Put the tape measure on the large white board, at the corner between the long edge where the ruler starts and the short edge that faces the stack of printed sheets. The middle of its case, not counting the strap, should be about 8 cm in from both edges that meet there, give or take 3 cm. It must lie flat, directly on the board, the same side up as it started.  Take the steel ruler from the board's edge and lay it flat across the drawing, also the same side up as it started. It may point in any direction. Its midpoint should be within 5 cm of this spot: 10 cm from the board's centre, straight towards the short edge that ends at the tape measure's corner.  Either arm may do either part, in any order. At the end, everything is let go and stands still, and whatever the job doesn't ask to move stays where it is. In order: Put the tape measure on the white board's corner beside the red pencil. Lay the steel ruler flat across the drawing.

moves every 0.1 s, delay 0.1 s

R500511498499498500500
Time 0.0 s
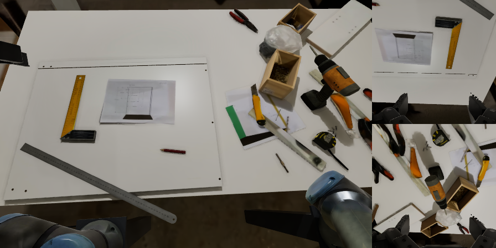C568 R644588324499588547400502492087 L414585310498586552400502493088

R499522496498496499500
R499545492493490497500
R498559489490484495500
R498573487486479495500
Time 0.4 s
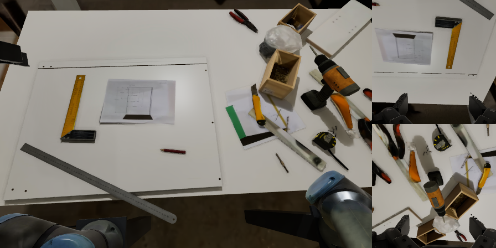C568 R643598322497590543401504485087 L414585310498586552400502493088

R498575486486478495500
R498576486486478494500
R498576486487478494500
R498576487486478494500
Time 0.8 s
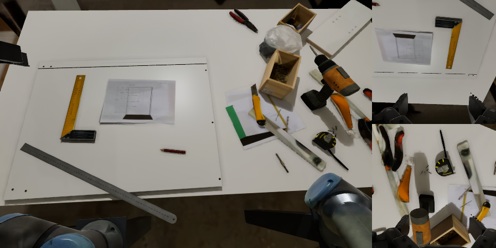C568 R643625317495597525410506458087 L414585310498586552400502493088

R498576487486478495500
R498575487486478494500
R499576487486479495500
R499574489490485496500
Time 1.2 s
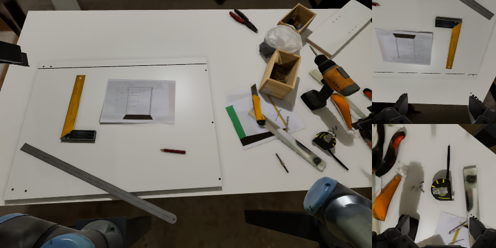C568 R642652312498600507425503434087 L414585310498586552400502493088

R498573490494492498500
R498556493499497499500
R499542495
R500519498
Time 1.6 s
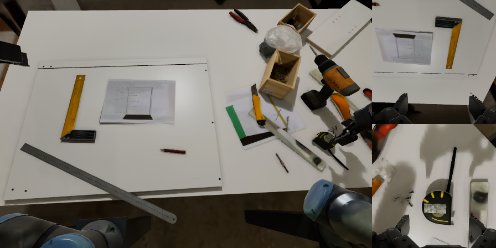C568 R642675309500600500432500426087 L414585310498586552400502493088

R500509499
hold
hold
R501511501
R501521502500501500500
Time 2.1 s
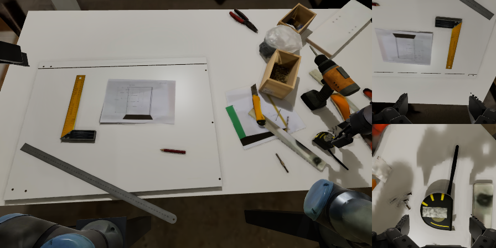C568 R642679309500600501433501426087 L414585310498586552400502493088

R501531501
R501532501
R501527500
R500520500
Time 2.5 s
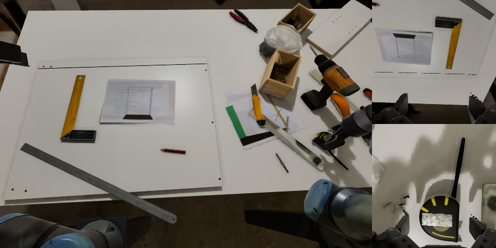C568 R642689309500600501432501427087 L414585310498586552400502493088

R500509499499501500460
R500504499499501500460
R500500500500501500460
R500499501500500500460
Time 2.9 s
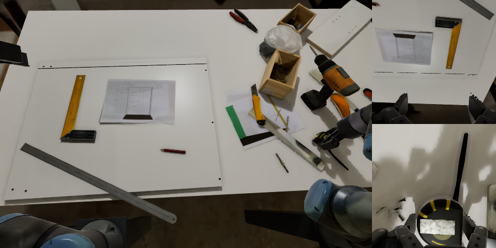C568 R643693309500600500431500427066 L414585310498586552400502493088

R500499501500500500460
R500499500500500500460
R500492500500500500460
R500485500
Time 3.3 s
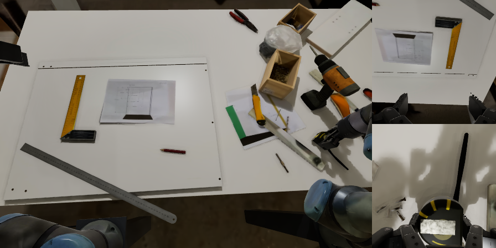C568 R642692309500600500431500427062 L414585310498586552400502493088

R501474500
R501469501
R501470501
R500476501
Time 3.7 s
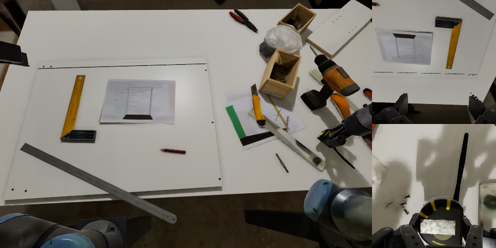C568 R643684309500600500431500427062 L414585310498586552400502493088

R500487500
R500494500
hold
hold
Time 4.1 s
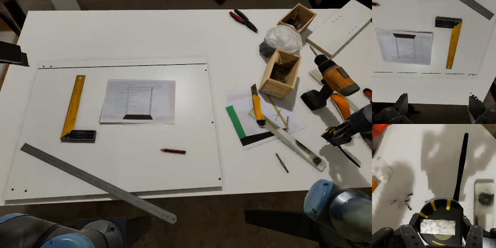C568 R643679309500600500431500427062 L414585310498586552400502493088

R492493498
R483486497
R461479493
R445478490
R430484487501497500490
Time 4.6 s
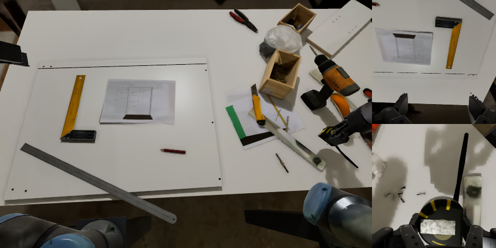C568 R634674307500600499431500427062 L414585310498586552400502493088

R426490486501494500490
R424497485500492500490
R423500484499493500490
R424501485500493500490
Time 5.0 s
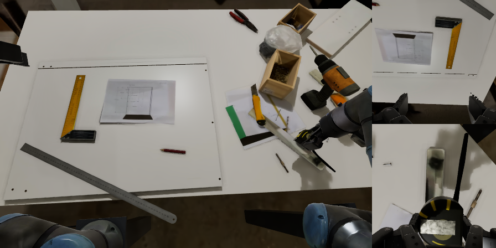C568 R607671302500600500437500423062 L414585310498586552400502493088

R424502485500493500490
R424502485500492500490
R423502486500492500490
R424502486500492500490
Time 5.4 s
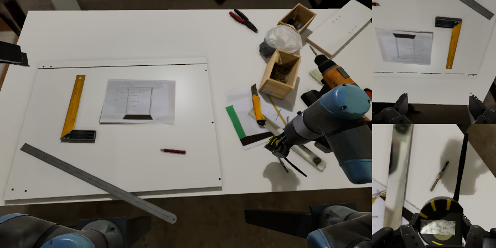C568 R580672296500600500444500417062 L414585310498586552400502493088

R424502485500493500490
R424502485500493500490
R423502485500493500490
R423504485500493500490
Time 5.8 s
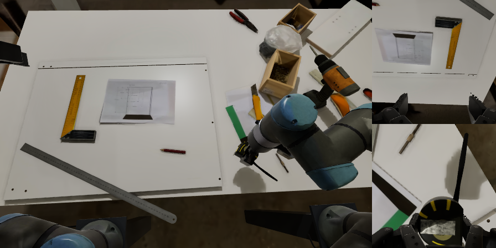C568 R553672290500600500452500412062 L414585310498586552400502493088

R423506485500493500490
R426514484500494500490
R429521485500495500490
R449531489
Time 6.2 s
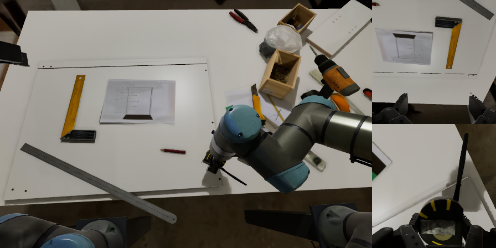C568 R525676284500600500459500409062 L414585310498586552400502493088

R467535493
R489530497
R495522498
R500510500
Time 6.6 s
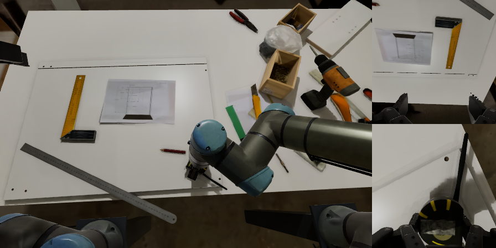C568 R514686282500600500461500408062 L414585310498586552400502493088

R500506500
R500501500500500499520
R500501500500500499520
R500501500500500500520
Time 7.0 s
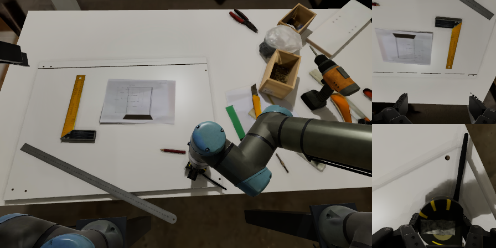C568 R514688282500600500461500408064 L414585310498586552400502493088

R500501500500500500515
hold
hold
hold
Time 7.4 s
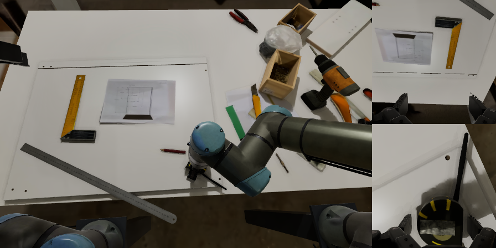C568 R514688282500600500461500408082 L414585310498586552400502493088

R499489500
R499479500
R483465498
R467460495
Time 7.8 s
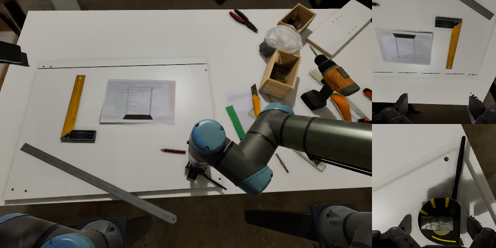C568 R514684282500600500461500408082 L414585310498586552400502493088

R444468492
R435483489
R427497488
R427499488
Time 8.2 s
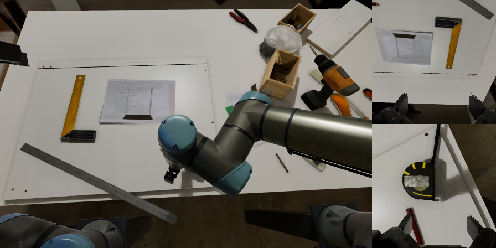C568 R494674278500600500461500408082 L414585310498586552400502493088

R427502489500500500486
R427503489500500500486
R428504489500500500476
R427504488500500500489
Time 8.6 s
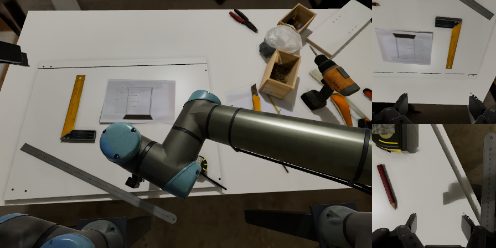C568 R468675274500600500461500408068 L414585310498586552400502493088

R428505488500500500479
R427507488500500500489
R428510489500500500488
R429514489
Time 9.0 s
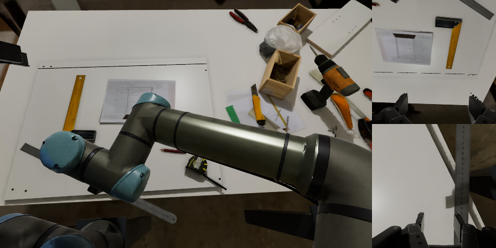C568 R441676270500600500461500408047 L414585310498586552400502493088

R446524491
R462530494
R483529497
R492522499
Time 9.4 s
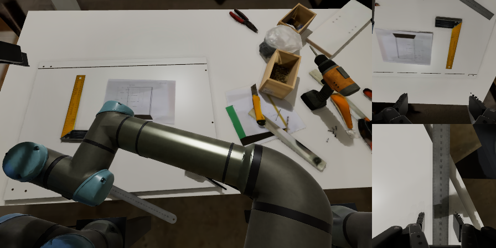C568 R423685267500600500461500408045 L414585310498586552400502493088

R500512499
R501506499
R500502500
hold
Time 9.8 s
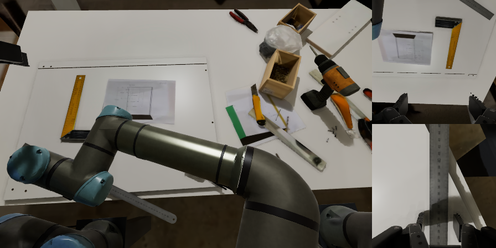C568 R422689266500600500461500408045 L414585310498586552400502493088

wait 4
R500501499
R500501499500499500500
hold
R500502500
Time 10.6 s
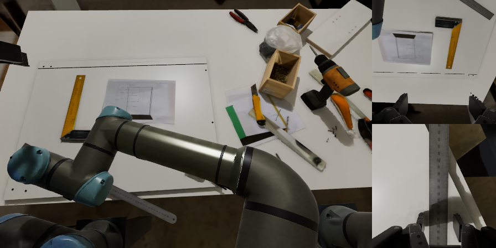C568 R422689266500600500461500408045 L414585310498586552400502493088

R500502500
R500503500
R500502500
R500502500
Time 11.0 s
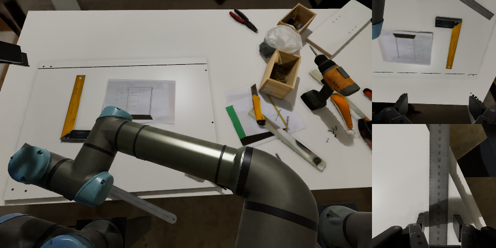C568 R422690266500600500461500408045 L414585310498586552400502493088

R500502500
R500502500
R500502500
R500502500
R500500500
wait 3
R500498500
R500496500
R500496500500500500460
R499497500500500500460
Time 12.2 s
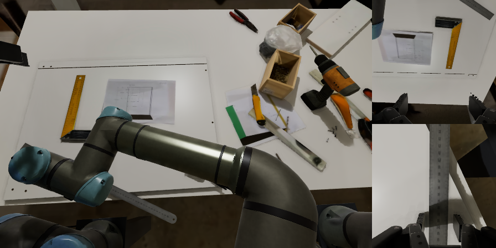C568 R422690266500600500461500408045 L414585310498586552400502493088

R499497500500500501460
R499496500500500501470
R499496500500500501471
R499496500500500500471
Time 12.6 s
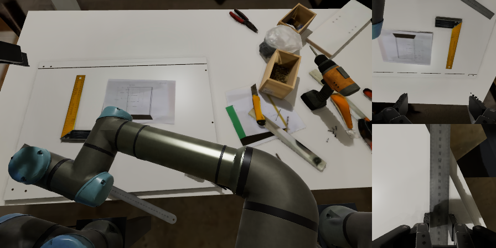C568 R422690266500600500462500408029 L414585310498586552400502493088

R499496501
R499497501
hold
hold
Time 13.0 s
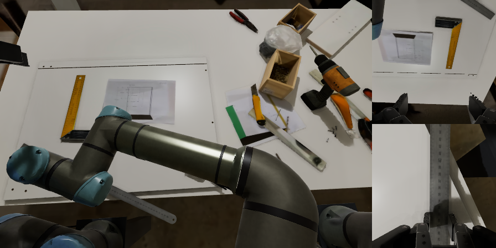C568 R422689266500600500462500408029 L414585310498586552400502493088

R499490501
R499481500
R499463500
R500450500
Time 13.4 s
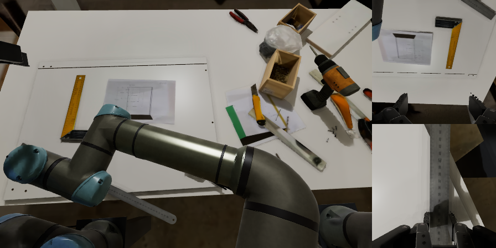C568 R422686266500600500462500408029 L414585310498586552400502493088

R499462501
R499482501
R500498500
hold
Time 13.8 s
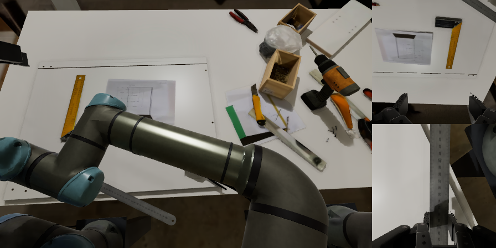C568 R422675266500600500462500408029 L414585310498586552400502493088

hold
R499498501
R499498501
hold
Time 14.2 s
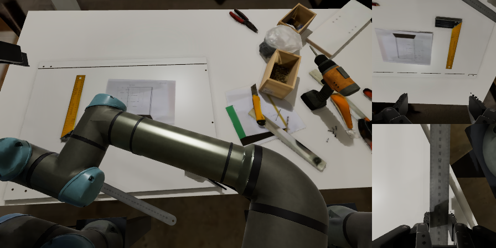C568 R422675266500600500462500408029 L414585310498586552400502493088

hold
hold
R505501507500498500490
R509501514500496500490
R517500526500489500490
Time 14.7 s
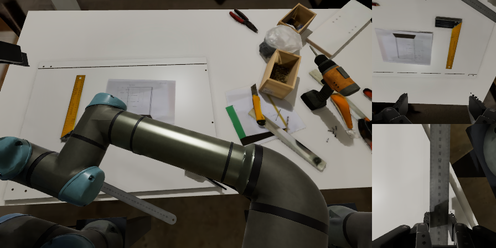C568 R423675267500600500463500407029 L414585310498586552400502493088

R520499533500484500490
R525500540500478500490
R526500542500476500490
R527500542500475501490
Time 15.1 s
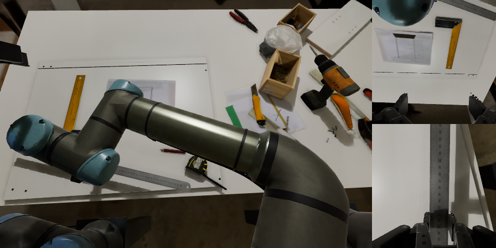C568 R430675279500600500483500401029 L414585310498586552400502493088

R526500542500476501490
R527500542500476501490
R527500543500476500490
R527500542500475500490
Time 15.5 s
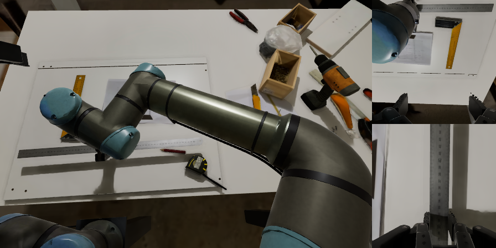C568 R440676295500600500514500401029 L414585310498586552400502493088

R526500543500475500490
R526501542500475500490
R527501543500476500490
R527501542500476500490
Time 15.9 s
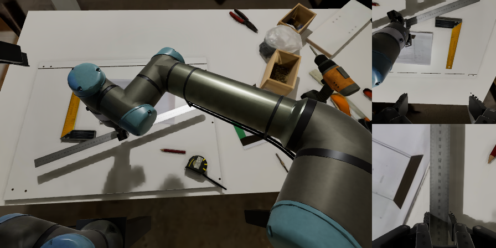C568 R449676310500600500544500410029 L414585310498586552400502493088

R527500543500476500490
R524509538500480500490
R522519535500485501490
R513527520500493501490
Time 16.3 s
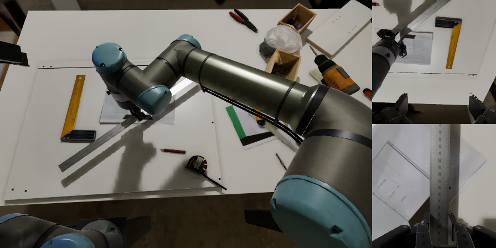C568 R458677325500600500566500425029 L414585310498586552400502493088

R506530509500497500490
R500525499
R500520499
R500511498
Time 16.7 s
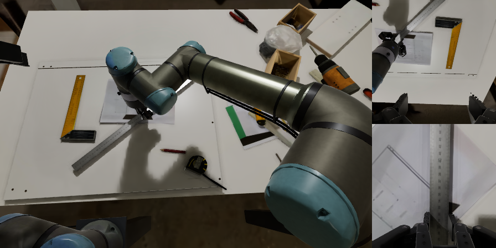C568 R461686329499600500570501428029 L414585310498586552400502493088

R499506499
R500503499499500500519
R499503499499500500519
R499502498500500500519
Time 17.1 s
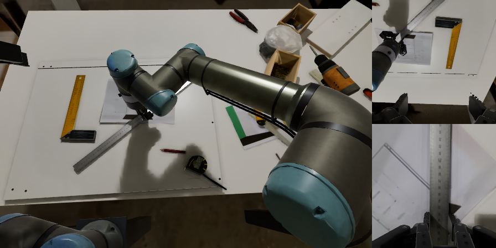C568 R460688329499600500570500428031 L414585310498586552400502493088

R500502499500500500514
hold
hold
hold
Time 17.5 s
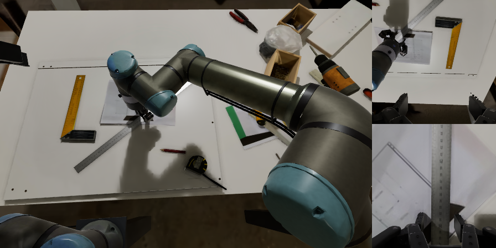C568 R460688329499600500570500428048 L414585310498586552400502493088

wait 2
R500489500500500500507
R500479500500500500507
R503456499500500500533
R507442497500500500527
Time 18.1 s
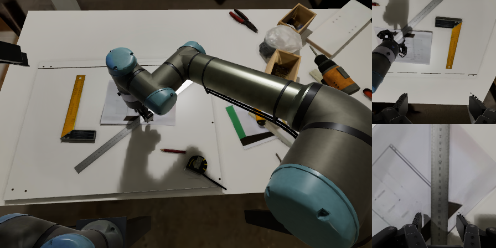C568 R461684328500600499570500428055 L414585310498586552400502493088

R515434492501500500532
R520437489501500500519
R520451489501500500507
R516463492
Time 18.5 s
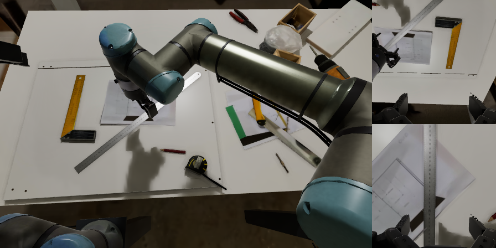C568 R466663325500600500570500428087 L414585310498586552400502493088

R508482496
R504492499
hold
hold
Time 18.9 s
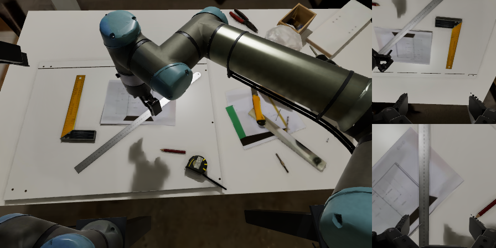C568 R469656324500600500570500428087 L414585310498586552400502493088

hold
hold
hold
hold
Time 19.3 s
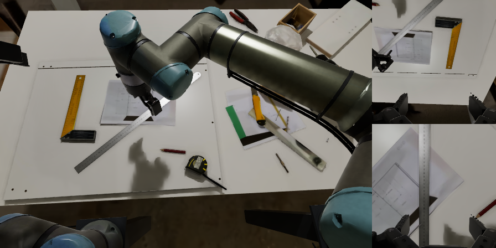C568 R469656324500600500570500428087 L414585310498586552400502493088

hold
hold
hold
hold
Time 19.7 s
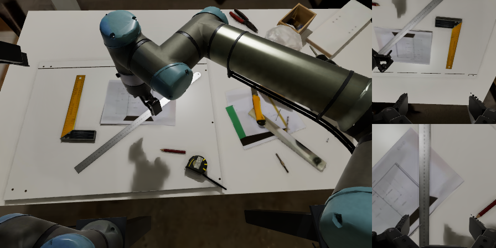C568 R469656324500600500570500428087 L414585310498586552400502493088

hold
hold
hold
